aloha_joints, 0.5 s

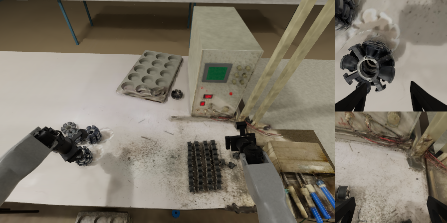R joints 5 -10 1 97 1 -40 0, 603 -290 116, 79 -9 -61, 3 -98 17, 89. L joints 7 59 -23 -85 6 46 52, 511 490 97, 15 -14 -98, -67 -74 0, 54. Torso joints -65. Base. Camera 155 59 840, 65 0 -76, 1 -100 0
[0.120, 1.033, -0.409, -1.477, 0.107, 0.798, 0.905, 0.60, 0.086, -0.170, 0.016, 1.697, 0.010, -0.701, -0.003, 0.99, -0.065, 0.000, 0.000, 0.000]

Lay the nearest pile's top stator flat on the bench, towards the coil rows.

[0.145, 1.017, -0.424, -1.432, 0.100, 0.775, 0.905, 0.61, 0.086, -0.170, 0.016, 1.697, 0.010, -0.701, -0.003, 0.99, -0.065, 0.000, 0.000, -0.001]
